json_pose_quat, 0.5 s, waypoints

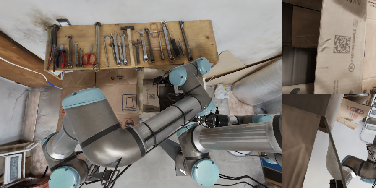R 232 -339 252, 12 99 1, -94 12 -31, 4. L 456 -163 212, 1 52 -85, 1 85 52, 88. Camera 216 -36 1024, 22 -1 -97, -5 -100 0
{"right": {"position": [0.232, -0.339, 0.252], "rotation": [0.597, -0.544, 0.448, 0.383], "gripper": 0.004}, "left": {"position": [0.456, -0.163, 0.212], "rotation": [0.004, 0.008, 0.963, 0.270], "gripper": 0.088}}

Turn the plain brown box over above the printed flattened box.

{"right": {"gripper": 0.000}, "left": {"position": [0.463, -0.105, 0.174], "rotation": [0.007, 0.008, 0.947, 0.320]}}
